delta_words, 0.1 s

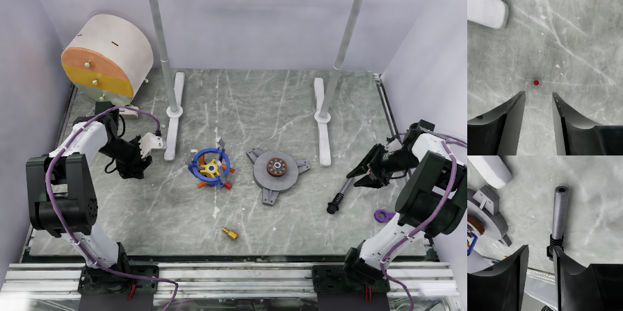R 391 884 452, -43 87 25, 68 49 -55, 29. L -242 895 472, 49 87 12, 26 -2 -96, 33. Camera 954, 3 86 51, 100 -4 0

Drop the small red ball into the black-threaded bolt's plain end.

R left 2 down 8 near 1 tipaway 0 open 1 L right 0 tipaway 0 open 1
